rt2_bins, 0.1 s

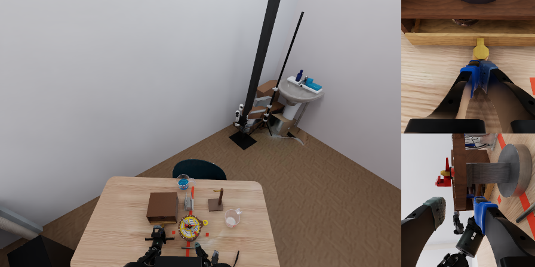R 181 -53 112, 89 44 -11, -9 -7 -99, 33. L 282 166 17, 81 4 -58, 4 -100 0, 1. Camera -54 -70 1204, 71 1 -71, 2 -100 1

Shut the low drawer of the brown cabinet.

0 128 128 128 128 128 128 164 128 128 128 128 128 128 251
